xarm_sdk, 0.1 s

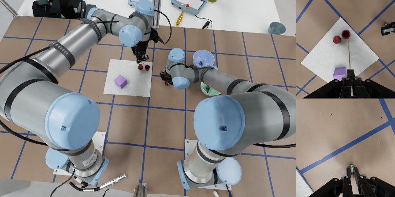R 494 -119 14, -1 0 -100, -47 -89 0, 13. L 535 78 190, -13 12 -98, -70 -72 0, 2. Camera 60 -9 883, 33 2 -94, 8 -100 1
right.set_servo_cartesian([494.2, -118.5, 14.0, -180.0, 0.4, -27.7])
right.set_gripper_position(123)
left.set_servo_cartesian([534.9, 77.8, 189.9, 179.8, 10.3, -44.3])
left.set_gripper_position(21)

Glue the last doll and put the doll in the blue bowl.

right.set_servo_cartesian([494.7, -117.9, 35.5, -179.9, 0.3, -27.7])
right.set_gripper_position(2)
left.set_servo_cartesian([539.6, 77.2, 187.9, 179.9, 10.4, -44.3])
left.set_gripper_position(0)
